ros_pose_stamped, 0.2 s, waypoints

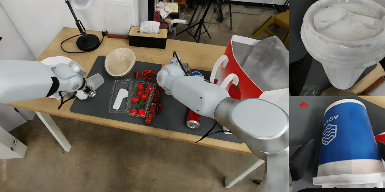R 780 -144 48, 62 -39 -68, -1 -87 49, 86. L 648 368 46, 53 17 -83, 42 80 43, 84. Camera 136 -28 753, 58 12 -80, 20 -98 0
right_pose: {position: {x: 0.7801, y: -0.1445, z: 0.0476}, orientation: {x: 0.914, y: 0.078, z: 0.316, w: 0.241}}
right_gripper: {position: 0.0861}
left_pose: {position: {x: 0.6479, y: 0.3684, z: 0.0460}, orientation: {x: 0.269, y: 0.919, z: 0.163, w: 0.239}}
left_gripper: {position: 0.0844}

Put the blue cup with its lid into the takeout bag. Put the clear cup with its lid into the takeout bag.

right_pose: {position: {x: 0.7814, y: -0.1518, z: 0.0364}, orientation: {x: 0.917, y: 0.071, z: 0.314, w: 0.235}}
right_gripper: {position: 0.0801}
left_pose: {position: {x: 0.6532, y: 0.3716, z: 0.0366}, orientation: {x: 0.266, y: 0.919, z: 0.167, w: 0.237}}
left_gripper: {position: 0.0791}
